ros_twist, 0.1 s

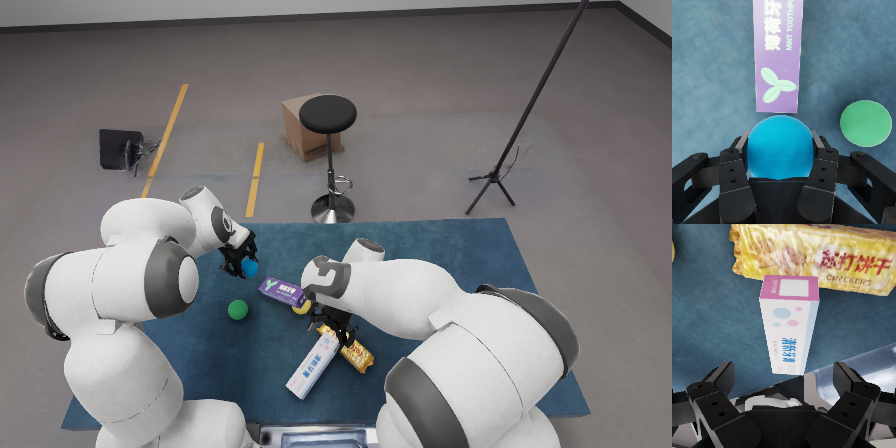R 246 -14 131, -36 38 -85, -63 -77 -8, 85. L 492 232 113, -14 -26 -96, -87 50 -1, 48. Camera -90 -65 1069, 62 1 -79, -2 -100 -3

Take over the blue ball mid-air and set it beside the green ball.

right_twist: {linear: {x: -0.023, y: 0.004, z: -0.011}, angular: {x: -0.11, y: 0.07, z: -0.01}}
right_gripper: {position: 0.085}
left_twist: {linear: {x: 0.011, y: 0.062, z: -0.068}, angular: {x: 0.39, y: -0.27, z: -0.35}}
left_gripper: {position: 0.008}
